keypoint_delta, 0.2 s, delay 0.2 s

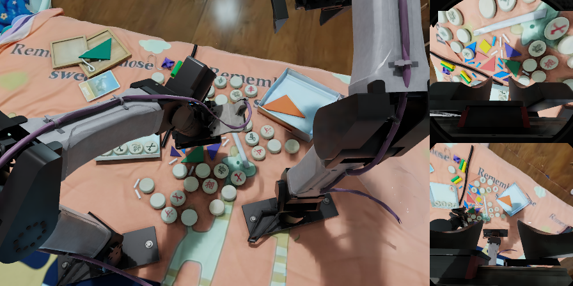R 156 397 449, -9 89 45, 98 -1 22, 87. L -51 641 340, 31 91 27, 12 25 -96, 40. Camera 716, 0 90 44, 100 0 0

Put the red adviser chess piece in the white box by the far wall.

R500500500 L551500467508495490497508482
